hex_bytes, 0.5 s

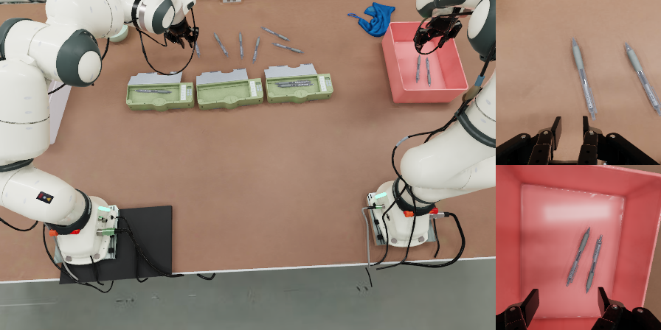R 667 959 824, 14 99 -4, 98 -13 12, 73. L -245 1036 907, 9 99 14, 100 -9 -1, 30. Camera 1105, 0 94 35, 100 0 0

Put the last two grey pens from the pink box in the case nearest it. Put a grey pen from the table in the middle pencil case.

82497DA4B802802A4C2DA88C8688657FB7FF6D0A8B
